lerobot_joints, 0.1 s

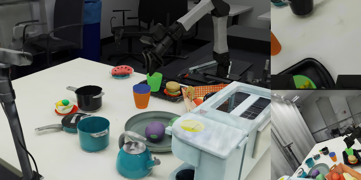R joints -34 99 63 -7 -12 -1, 383 -221 78, 70 -24 -67, -43 -90 -13, 21. Camera 1520 576 614, -72 -56 -41, -62 79 0
{"j1.pos": -34.4, "j2.pos": 99.2, "j3.pos": 62.8, "j4.pos": -6.8, "j5.pos": -11.6, "j6.pos": -0.6, "grip.pos": 29}

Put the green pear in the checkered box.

{"j1.pos": -34.3, "j2.pos": 94.7, "j3.pos": 62.5, "j4.pos": -7.0, "j5.pos": -11.4, "j6.pos": -0.7, "grip.pos": 29}
